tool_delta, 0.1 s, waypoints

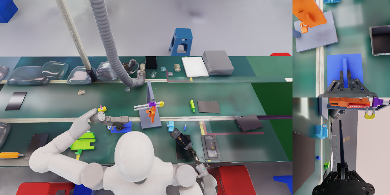R 333 1141 322, -38 -1 92, -6 -100 -4, 7. L -144 1069 445, 56 82 12, 1 14 -99, 8. Camera 1244, 1 84 55, 100 -2 0

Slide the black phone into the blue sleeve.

R580537595497542496493 L500500499500499500492
